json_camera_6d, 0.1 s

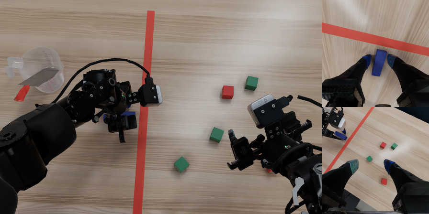R 164 35 770, -33 -35 88, 88 -44 15, 60. L -75 19 939, 20 27 94, 16 94 -31, 38. Camera 908, 0 -32 -95
{"right": {"position": [0.164, 0.035, 0.770], "rotation": [-0.338, -0.823, -0.457, 0.883, -0.445, 0.148], "gripper": 0.060}, "left": {"position": [-0.075, 0.019, 0.939], "rotation": [0.966, -0.210, -0.149, 0.157, 0.939, -0.307], "gripper": 0.038}}

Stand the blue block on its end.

{"right": {"position": [0.164, 0.035, 0.770], "rotation": [-0.337, -0.822, -0.458, 0.884, -0.444, 0.147], "gripper": 0.060}, "left": {"position": [-0.077, 0.021, 0.940], "rotation": [0.967, -0.211, -0.145, 0.157, 0.936, -0.314], "gripper": 0.000}}
